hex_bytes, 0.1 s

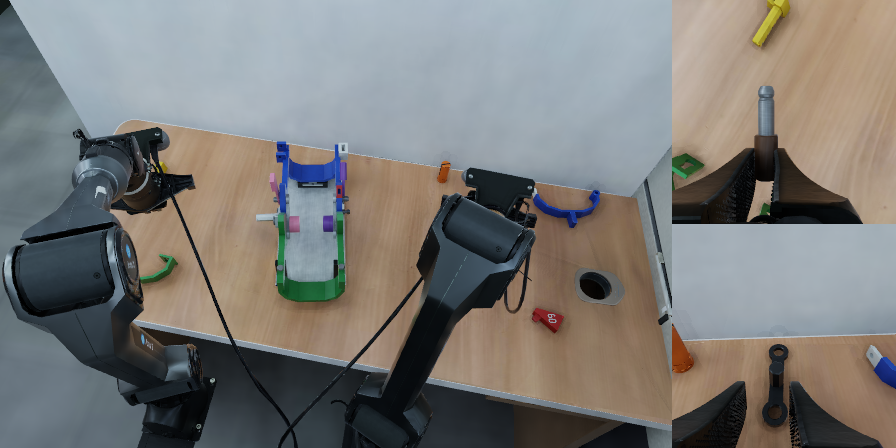R 291 762 593, 24 50 83, 96 -1 -27, 29. L -312 708 531, -10 93 35, 96 -1 29, 14. Camera 807, 1 82 57, 100 -1 0

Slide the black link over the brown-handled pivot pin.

7FA81D84F7ED7FD81AAE7800800800800800800FFF
